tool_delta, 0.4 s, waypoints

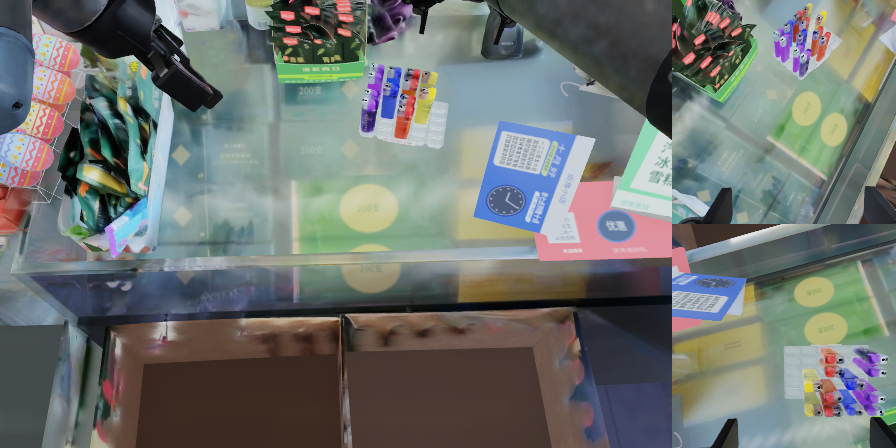R 160 540 546, 0 100 -1, -98 0 19, 88. L -145 502 444, 38 89 25, 56 0 -83, 88. Camera 751, 1 89 46, 100 -1 0

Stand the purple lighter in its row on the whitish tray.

done
